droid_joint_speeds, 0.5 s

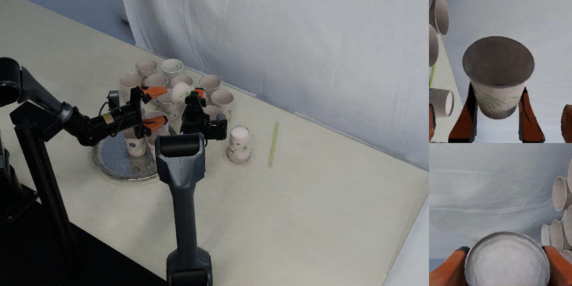R joints 28 110 -49 15 -56 83, 439 -35 197, 91 41 -3, -4 0 -100, 55. L joints -43 102 -36 -17 -59 -81, 364 38 202, 88 -46 -4, 4 -1 100, 96. Camera -496 -666 1215, 59 36 -72, 53 -85 0

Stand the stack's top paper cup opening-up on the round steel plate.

[0.00, 0.00, 0.00, 0.00, 0.00, 0.00, 0.51, 0.11, 0.20, -0.33, 0.10, 0.14, -0.02, 0.04]
